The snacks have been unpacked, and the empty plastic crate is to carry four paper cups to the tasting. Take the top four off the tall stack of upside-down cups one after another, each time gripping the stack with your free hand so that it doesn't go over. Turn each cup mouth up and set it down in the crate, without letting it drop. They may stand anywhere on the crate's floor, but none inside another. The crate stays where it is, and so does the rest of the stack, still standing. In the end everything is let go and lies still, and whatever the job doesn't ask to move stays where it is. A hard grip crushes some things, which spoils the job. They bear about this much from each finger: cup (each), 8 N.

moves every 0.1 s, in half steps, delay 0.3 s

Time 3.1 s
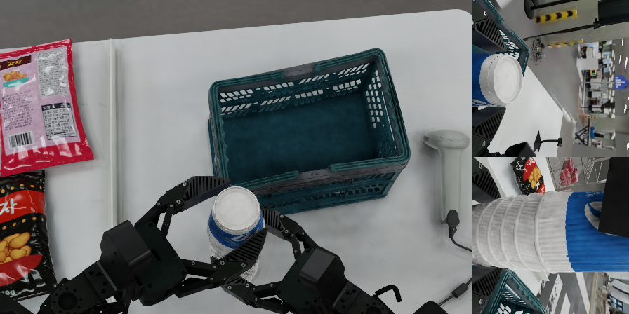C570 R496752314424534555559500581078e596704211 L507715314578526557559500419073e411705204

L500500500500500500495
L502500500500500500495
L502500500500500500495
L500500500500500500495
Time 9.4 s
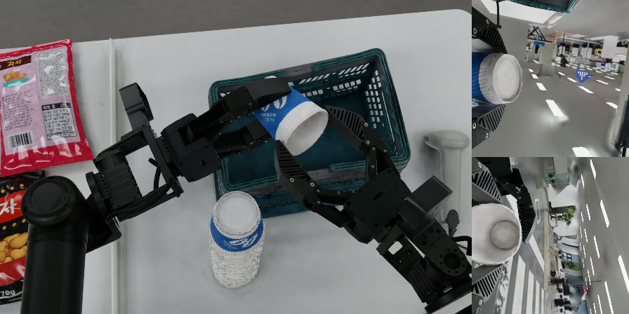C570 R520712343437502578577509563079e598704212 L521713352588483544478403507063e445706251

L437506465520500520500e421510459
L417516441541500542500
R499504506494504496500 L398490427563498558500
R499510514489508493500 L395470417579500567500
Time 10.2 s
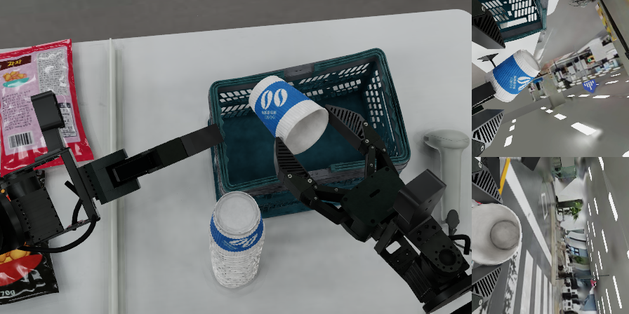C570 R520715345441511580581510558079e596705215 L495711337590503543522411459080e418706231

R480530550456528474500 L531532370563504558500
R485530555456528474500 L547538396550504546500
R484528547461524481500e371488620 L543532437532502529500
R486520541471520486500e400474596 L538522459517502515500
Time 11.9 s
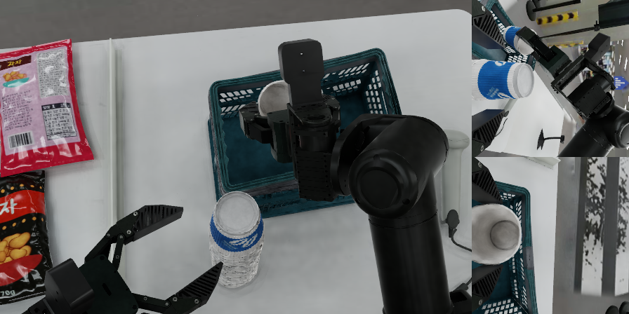C570 R518740361489577563599500516079e559706258 L493715304578526557559500419080e400693190

R506592474466500493500
R503584470460500493500
R502568478462500493500e492454566
R502560482466500495500e502448568
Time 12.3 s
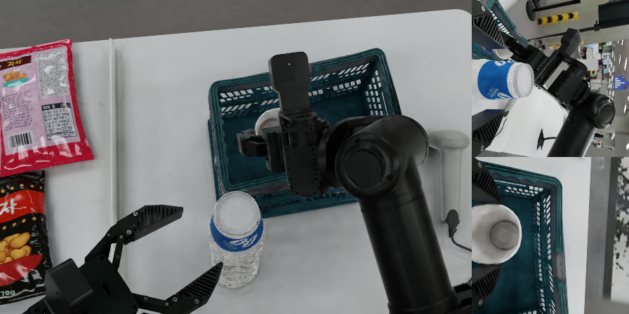C570 R518759356492588547599500517079e561704262 L493715304578526557559500419080e400693190

R517552489475500492500
R509542493480500494500
R502528498490500497500
R500518500
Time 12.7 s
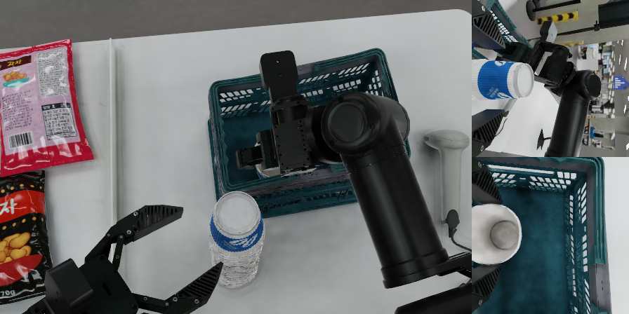C570 R518773350495597524598501517079e558696273 L493715304578526557559500419080e400693190

R500510500e515490509
R504506498e515492509
R516504501
R508504501
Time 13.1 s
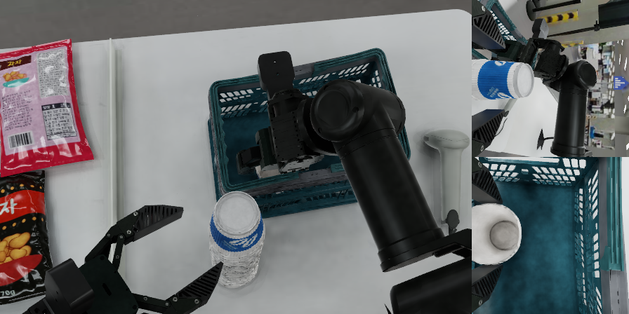C570 R517778350496598517599501517079e557691278 L493715304578526557559500419080e400693190

R506502501
R506502501
R504502500
R504502500
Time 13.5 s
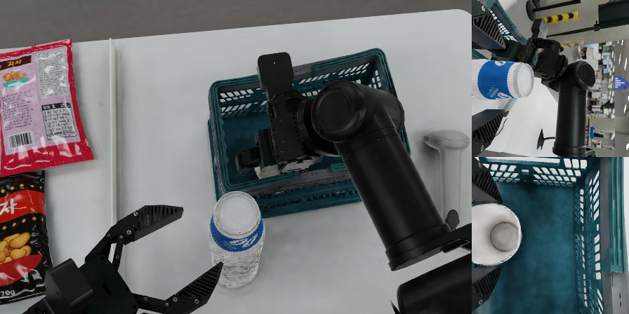C570 R518779350496598518598501517078e559690279 L493715304578526557559500419080e400693190

hold
hold
hold
hold
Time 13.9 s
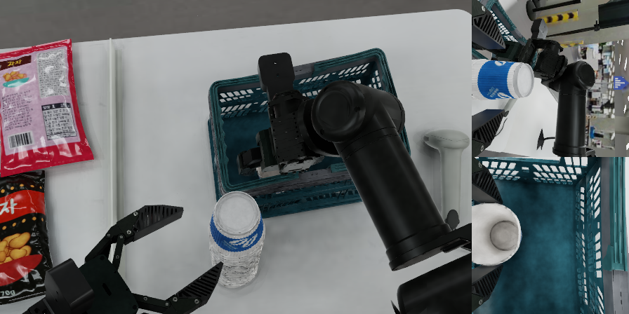C570 R518779350497598518598500517078e559690279 L493715304578526557559500419080e400693190

R498500500500500500516
R498498500500500500516
R498484502500500500514
R498472502500500500507e517494507
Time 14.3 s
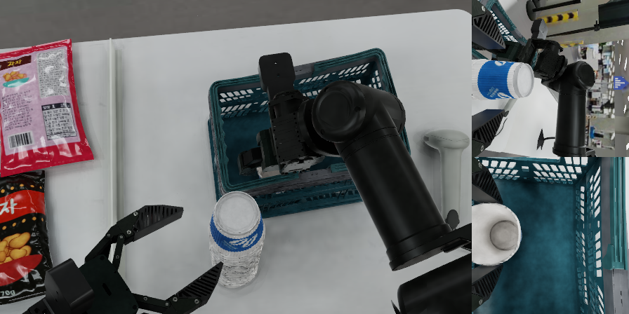C570 R518779350497598517598500517079e559690279 L493715304578526557559500419080e400693190

R498436506514498505500e542518481
R513410511526498502500
R520392502541496510500
R528380496553494513500
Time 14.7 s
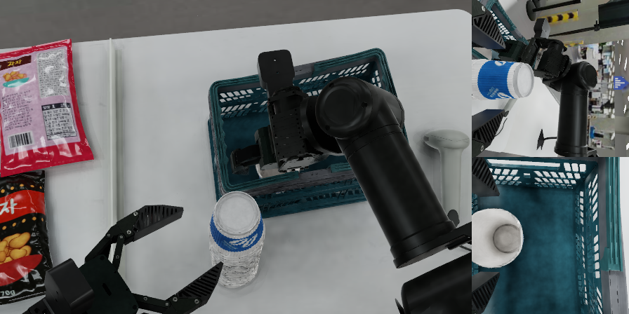C570 R518774350496598518599501517094e561691278 L493715304578526557559500419080e400693190

R568402474559494511500e653540376
R590422457559494511500e677512352
R578458410547474512500
R541472375537456519500
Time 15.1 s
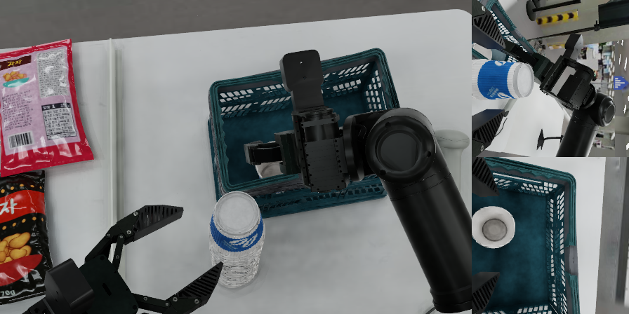C570 R523752352489587548598501520095e578700262 L493715304578526557559500419080e400693190

R510490358531450517500
R485500350527446516500
R461512348523446518500
R456516356525448516500
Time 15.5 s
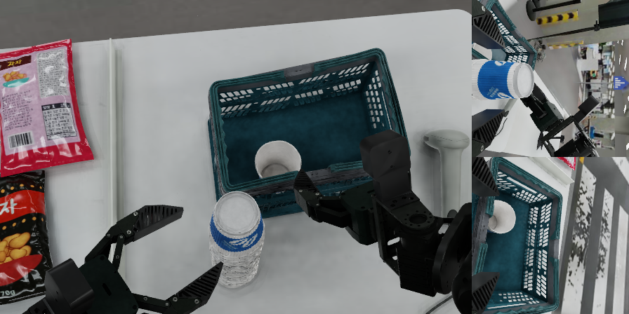C570 R535741337466563570591504540095e612693232 L493715304578526557559500419080e400693190

R436528380521456516500
R422540405515462513500
R421532461509480509500
R429528504502494504500
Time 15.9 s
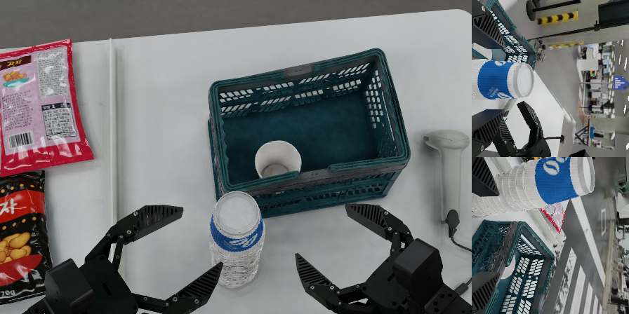C570 R525739310433541562569501573095e625678214 L493715304578526557559500419080e400693190

R448514520
R466506519
R487504511
R494500503
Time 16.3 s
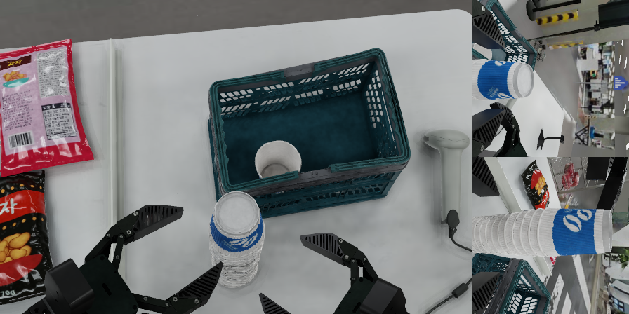C570 R511746303424535555558500581095e619686212 L493715304578526557559500419080e400693190

hold
hold
hold
R489504509502502500495 L511504507500500500495
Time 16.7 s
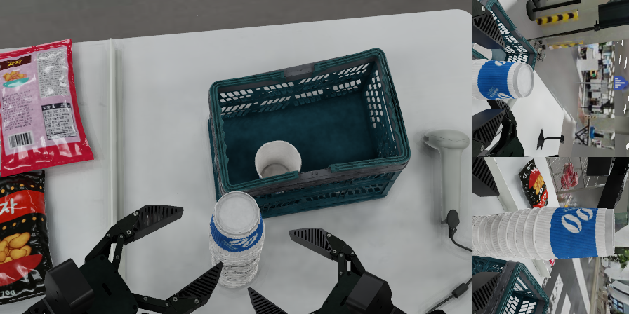C570 R508747304424534555558501581095e616690213 L493715304578526557559500419080e400693191

R479508514502502500495 L525508514500500500495
R464516527500500500495 L542514530500500500495
R453520536500500500495 L555518541500500500495
R455516536500500500495 L553516539500502500495
R461514529500500500495 L543512532500502500495
R474508520500500500495 L526510522500500502495
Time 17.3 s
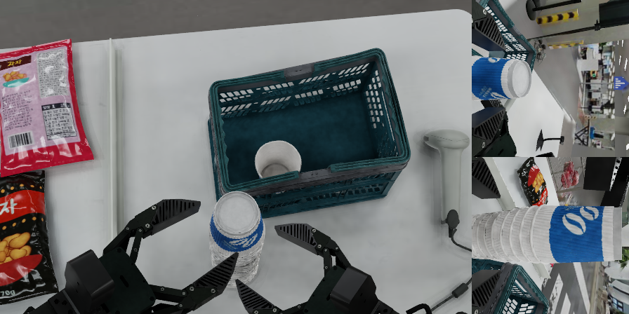C570 R503750308424534555559500581090e612694215 L499717308578526557559500419075e403698195

R483506513500500500495 L517506513500500500495
R494502505500500500495 L507504507500500500495
R498502502500500500495 L502502504500500500495
R500500500500500500495 L498502504500500502495
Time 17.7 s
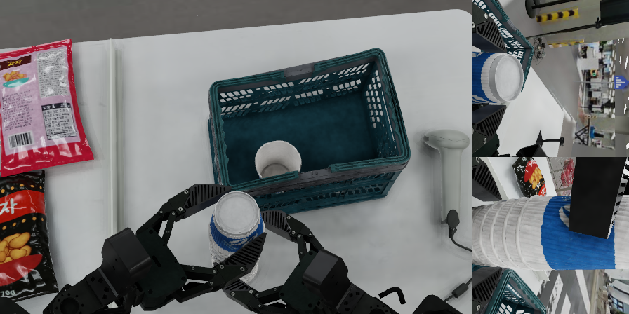C570 R497752313424534555559500581085e606700219 L507719313578526557559499419069e409703203

R500500500500500500495 L498502504500500502495
R498500500500500500495 L498502502500500500495
hold
hold
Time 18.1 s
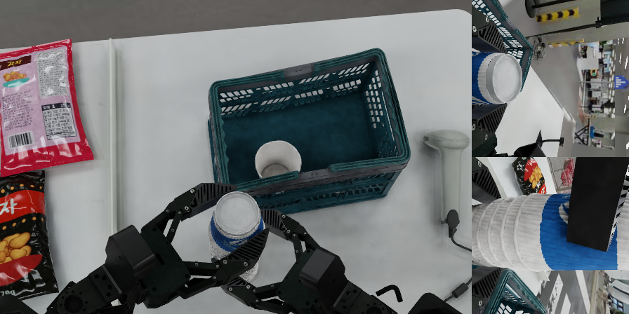C570 R496752313424534555559500581079e605700220 L507719314578526557559499419064e409704204

hold
hold
L500488500
L500476500
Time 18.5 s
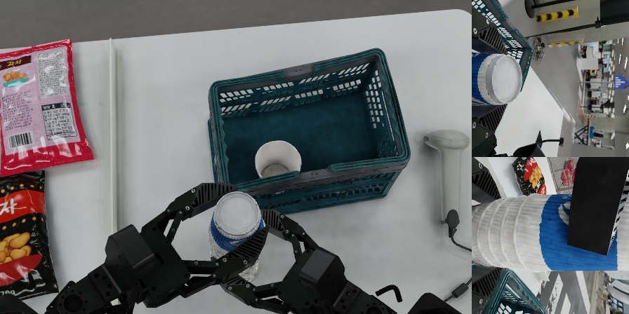C570 R496752313424534555559500581078e605700220 L507719314578526557559499419061e409704204

L500440502
L500412502
L500396504
L500398504
L499420506
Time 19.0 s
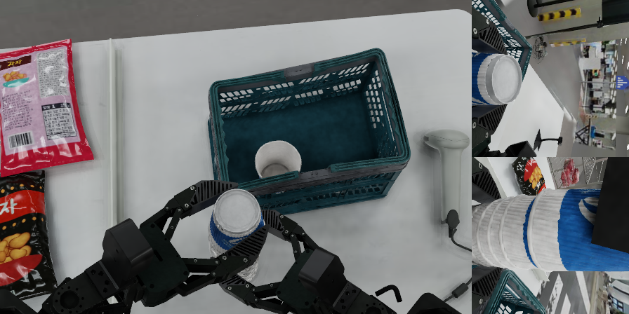C570 R496752313424534555559500581078e605700220 L507713313578527556559498419061e409704206

L499444506506498501500
L500472504
L502486500
L500494500
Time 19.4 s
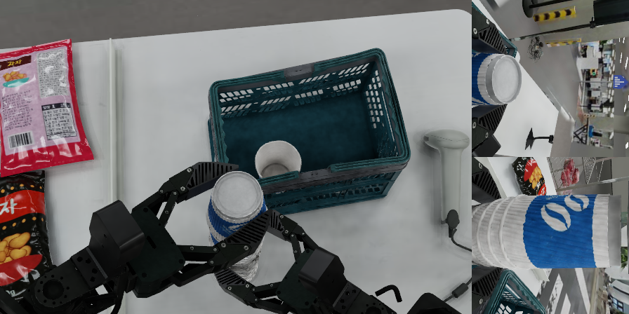C570 R496752313424534555559500581078e605700220 L507697314578527556559499419061e409705213

L500496500
L500496500
hold
hold
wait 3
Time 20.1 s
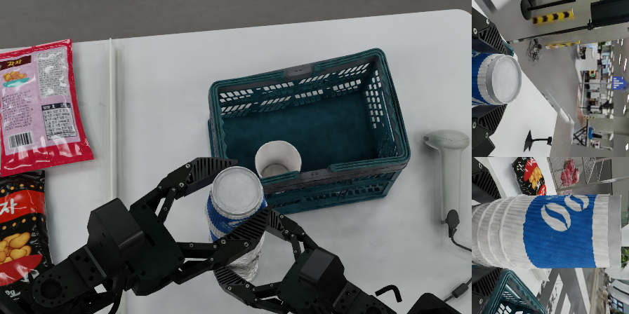C570 R496752313424534555559500581078e605700220 L507695314578526557559500419061e410705214

hold
R502500500500500500514 L505498512
R502500500500500500514 L510496527
R513494493500500500512 L516488554477502482500
R523488486500500500507 L518480572459502462500
R550470474 L510466593448498451500
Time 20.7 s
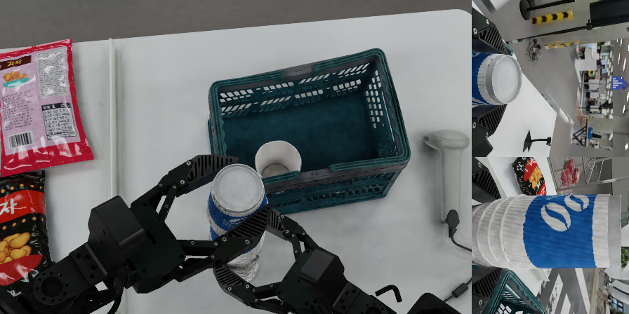C570 R496752313424534555559500581082e605700219 L508695315578526557559500419061e412706217

R573454464 L510468593438498445500
R588428477 L512490593437498442500
R591410494500500500500 L517520586435500440500e563492562
R580396529498516522500 L521554566431500440500e537492535
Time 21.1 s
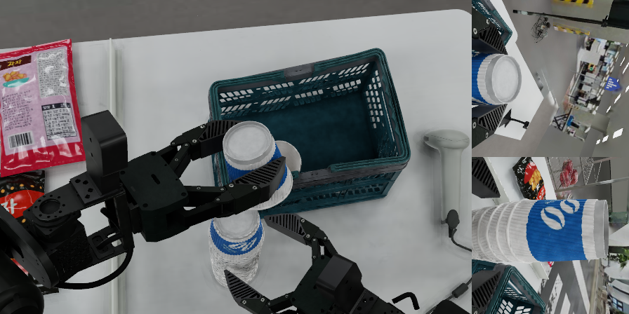C570 R503748310424534555559500581092e611694217 L512691327586520548552459425061e426710231

R570400552495532540500e510476457 L518578554430500444500
R556420575492538547500e472528453 L521584540432502444500
R540426594492540551500 L521578538434502444500
R524440590494534544500 L517564532446502453500e506486529
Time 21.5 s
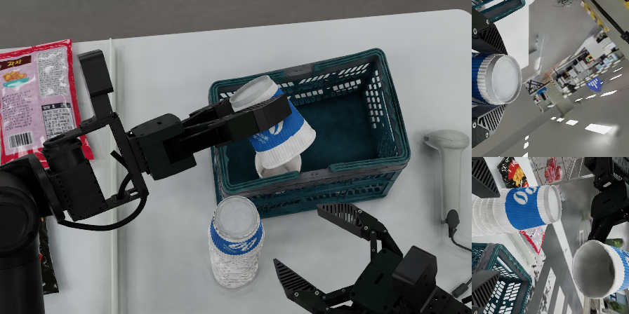C570 R519729312425527561564509576092e623681214 L516696342591503542523414455061e441710243

R511448579497528536500 L516556529455502462500e495482534
R500466550498518522500 L512542519470502477500
R493478530499508512500 L509526513481502486500
R495490514 L505506508493500491500
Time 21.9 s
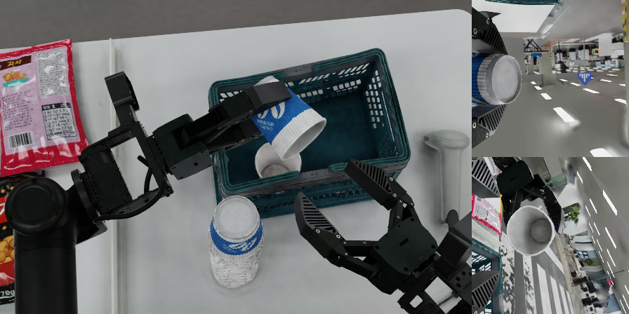C570 R526715329437508577574536557092e616689208 L520709349589486543488401495061e446708248

R499496506 L504500502e490496503
L504498498e490500501
L504506496
L502502498
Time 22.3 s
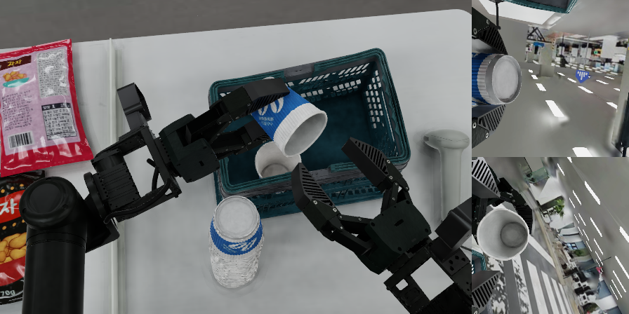C570 R525711334441503581574542552092e611694210 L520713352588483545478403506061e446706251

hold
hold
hold
hold
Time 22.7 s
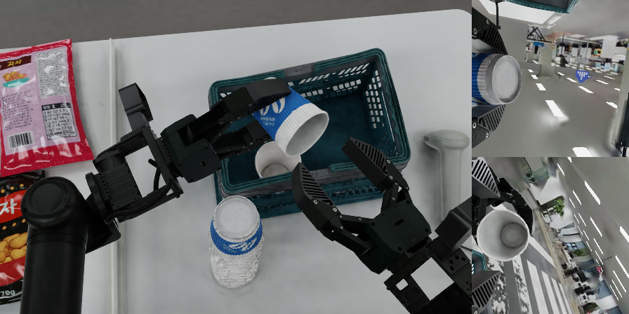C570 R525711334441503581574542552092e611694210 L521714352588483544478403506061e445706251

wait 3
R493498511500500500495
R486498525500500500495
R479496534502500502495
R475498536502500502495
R478500526502500500495
R486498519500500500495
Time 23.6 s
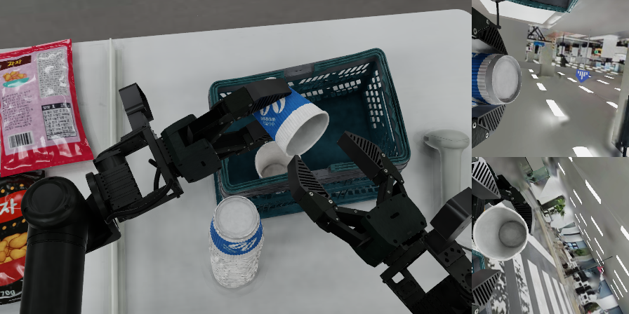C570 R524712337441504581574542552089e610695212 L521713351588483544478403506061e445706251

R493498509500500500495
R498496504500500500495
R498500500500500500495
R498500500500500500495
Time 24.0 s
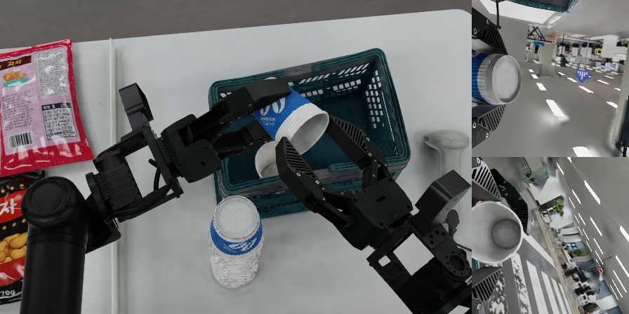C570 R521712342441503581574543552083e607699216 L521713351588483544478403506061e445706251

hold
hold
hold
R500500500 L500500500500500500519
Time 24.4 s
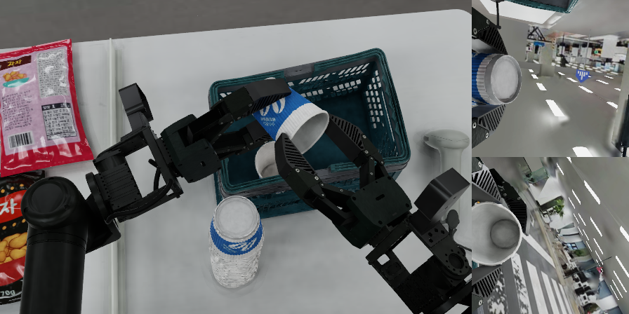C570 R520712342441503581574543552079e607699217 L521714351588483544478403506061e445706251

L500500500500500500519
L487502493500500502515
L473504486500500502507e461504487
L437508467522500520500e419508461
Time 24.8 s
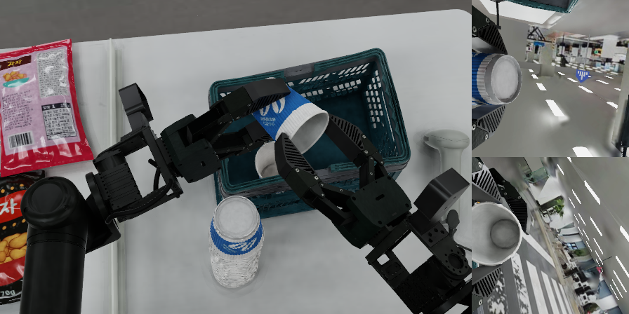C570 R520712342441503581574543552079e607699217 L521714351588483544478403506069e444706251

L417520443542500544500
R507504507497502494500 L400496427565498560500
R513510513491504489500 L397480415578498569500
R526516530482508476500 L404466402582498571500
